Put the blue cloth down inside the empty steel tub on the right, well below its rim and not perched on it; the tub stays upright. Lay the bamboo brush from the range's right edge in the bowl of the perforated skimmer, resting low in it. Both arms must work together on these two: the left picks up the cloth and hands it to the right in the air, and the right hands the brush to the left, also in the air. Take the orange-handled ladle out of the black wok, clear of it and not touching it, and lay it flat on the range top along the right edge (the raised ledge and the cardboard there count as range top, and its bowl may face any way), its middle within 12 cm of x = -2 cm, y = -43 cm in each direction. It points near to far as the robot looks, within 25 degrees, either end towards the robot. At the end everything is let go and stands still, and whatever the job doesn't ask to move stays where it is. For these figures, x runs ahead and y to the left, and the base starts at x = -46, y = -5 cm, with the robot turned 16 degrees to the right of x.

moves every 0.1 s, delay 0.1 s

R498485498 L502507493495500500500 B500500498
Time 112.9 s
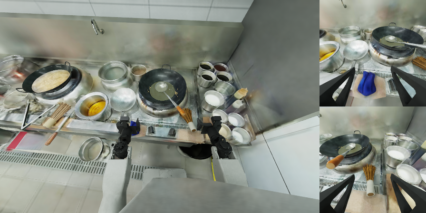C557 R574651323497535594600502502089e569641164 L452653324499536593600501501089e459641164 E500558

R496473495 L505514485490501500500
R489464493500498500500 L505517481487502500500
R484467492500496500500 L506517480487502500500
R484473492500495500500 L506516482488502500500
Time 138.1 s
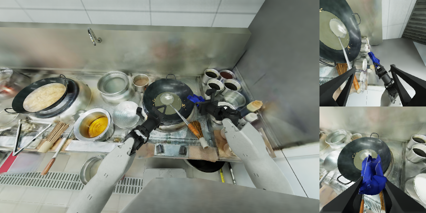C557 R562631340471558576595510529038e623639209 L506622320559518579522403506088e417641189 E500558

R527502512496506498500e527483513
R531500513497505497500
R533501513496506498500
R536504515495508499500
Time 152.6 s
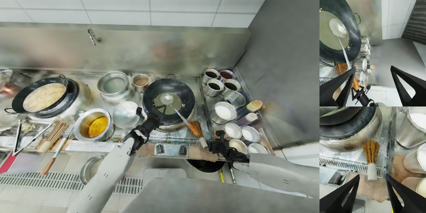C557 R589681294491577564599500514064e672577217 L506622320559518579522403506088e417641189 E500558

R499512492499498500500
R499507498
R499506499501499500500
R499506499502499500500
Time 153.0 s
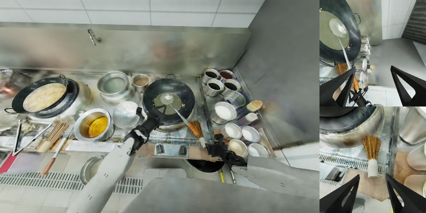C557 R589685291491577563599500515064e672579216 L506622320559518579522403506088e417641189 E500558

R498507498
R499505497
R499502499
hold
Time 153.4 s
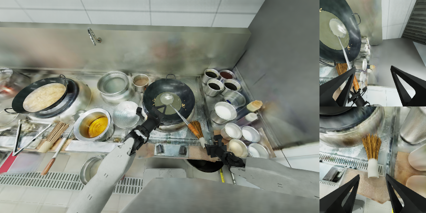C557 R589687291490577563599500515064e671581217 L506622320559518579522403506088e417641189 E500558

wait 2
R500514503500498500500
R500529507
R500524506
R497521504500498500500
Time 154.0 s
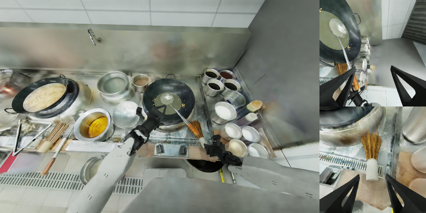C557 R589695293490577563599499517064e669585218 L506622320559518579522403506088e417641189 E500558

R496520505
R503521506
R499518504
R496514502
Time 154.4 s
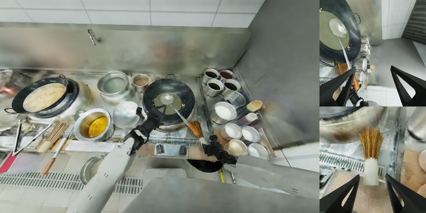C557 R589702295489577563598499519064e667590219 L506622320559518579522403506088e417641189 E500558

R498513502
R500509501
R499506501
R499506501
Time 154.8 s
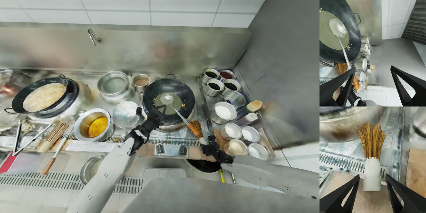C557 R589706296489577563598499519064e665593220 L506622320559518579522403506088e417641189 E500558

R499507501
R499507501
R499507501
R499506501
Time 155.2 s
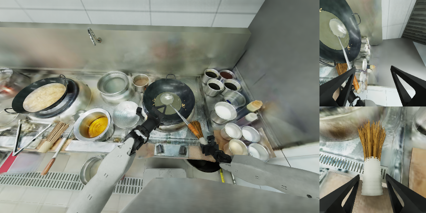C557 R589709296489577563598499519064e665595220 L506622320559518579522403506088e417641189 E500558

R499504500500499501460
R499501499500499501460e499502495
R501499499500500500460e500501495
R501501497500500500460
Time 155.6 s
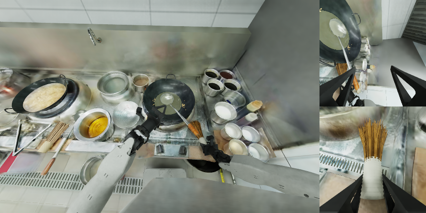C557 R588710296488577563598500519044e664596220 L506622320559518579522403506088e417641189 E500558

R500500497500500500460
R500499499500500500460
hold
hold
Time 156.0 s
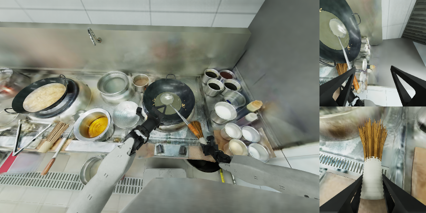C557 R588710296487576563598500519044e665595219 L506622320559518579522403506088e417641189 E500558

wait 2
R500484497503501500490
R500470493507503500490
R499457491510503501490
R502455491511504502490
R503448496514505502490
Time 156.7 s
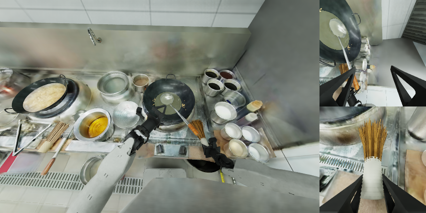C557 R587698292489569571599500515044e667590216 L506622320559518579522403506088e417641189 E500558

R502442498516505502490
R498439499514504505490
R496438500512503507490e510470488
R495438501507500510490e512462490
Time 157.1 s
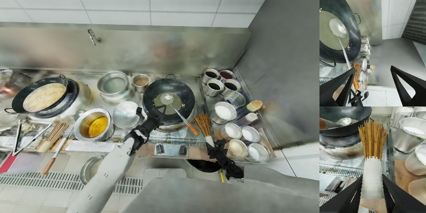C557 R587676292491554583600503509044e671579213 L506622320559518579522403506088e417641189 E500558

R492437498503498513490
R490438495498494515490
R491439500497494515490
R489440507497493516490
